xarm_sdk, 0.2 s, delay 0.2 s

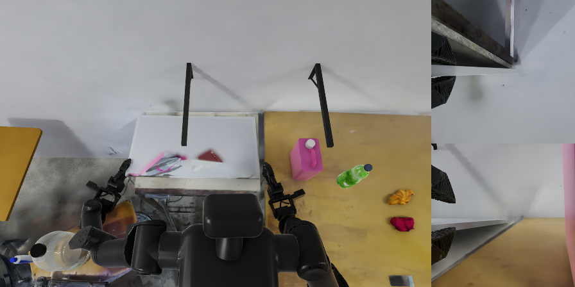R 406 -200 57, 94 29 -16, -17 0 -99, 35. L 428 491 35, 93 -33 -17, 17 -5 98, 14. Camera -2 25 1338, 38 2 -92, 2 -100 -1
right.set_servo_cartesian([406.0, -200.0, 57.2, -99.2, 3.0, -73.7])
right.set_gripper_position(314)
left.set_servo_cartesian([428.1, 490.7, 34.6, 100.0, 0.3, 70.6])
left.set_gripper_position(126)

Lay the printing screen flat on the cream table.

right.set_servo_cartesian([394.5, -211.0, 78.0, -99.5, 2.8, -73.7])
right.set_gripper_position(393)
left.set_servo_cartesian([423.2, 488.0, 12.0, 102.9, -3.9, 69.2])
left.set_gripper_position(93)
